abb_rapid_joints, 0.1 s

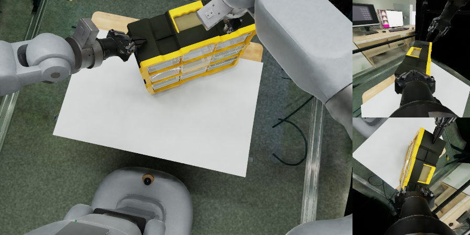R joints 41 62 -89 74 7 6 -60, 652 -170 371, 31 4 -95, 63 74 24, 45. L joints -9 -38 67 -105 -89 24 -18, 579 39 320, 59 -50 -63, -65 -76 0, 5. Camera 239 -124 1014, 18 3 -98, 20 -98 1
T_ROB_R: MoveAbsJ [41.0,61.8,-88.9,73.9,6.6,5.6,-60.3], vmax, fine, tool0;
T_ROB_R: g_MoveTo 44.7;
T_ROB_L: MoveAbsJ [-8.5,-37.8,66.6,-105.3,-88.9,24.1,-18.3], vmax, fine, tool0;
T_ROB_L: g_MoveTo 4.8;

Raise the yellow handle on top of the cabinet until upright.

T_ROB_R: MoveAbsJ [37.8,67.6,-85.9,66.6,9.2,2.2,-63.7], vmax, fine, tool0;
T_ROB_R: g_MoveTo 44.0;
T_ROB_L: MoveAbsJ [-8.4,-37.8,66.9,-105.1,-89.3,24.8,-18.2], vmax, fine, tool0;
T_ROB_L: g_MoveTo 4.5;
